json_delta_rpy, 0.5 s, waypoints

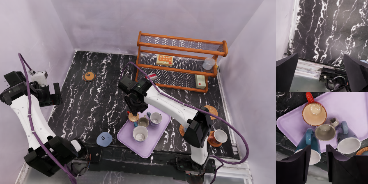R 214 26 158, 17 12 -98, 57 -82 -1, 26. L 199 454 222, 49 13 -86, 27 -96 1, 89. Camera -93 7 893, 50 3 -86, 9 -100 1

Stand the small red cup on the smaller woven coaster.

{"right": {"position": {"x": -8.7, "y": 36.0, "z": -42.6}, "rotation": {"roll": -3.4, "pitch": 3.4, "yaw": 7.1}}, "left": {"position": {"x": 0.2, "y": 0.0, "z": 0.2}, "rotation": {"roll": 0.0, "pitch": -0.1, "yaw": -0.1}}}
